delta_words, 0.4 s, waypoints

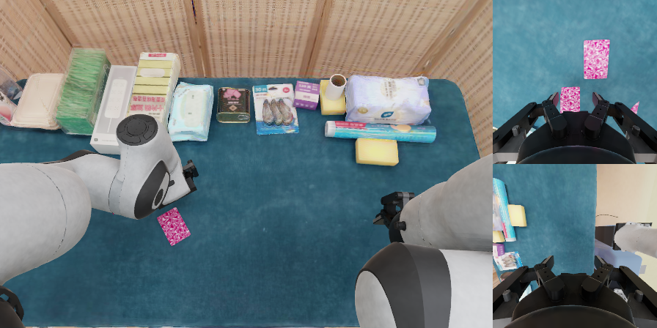R 218 544 65, -2 100 -2, -5 -2 -100, 85. L -191 819 255, -1 100 -1, -87 -2 -50, 72. Camera 860, -1 93 37, 100 1 0

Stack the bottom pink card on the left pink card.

L left 2 down 4 near 85 tipaway 1 ccw 2 open 1
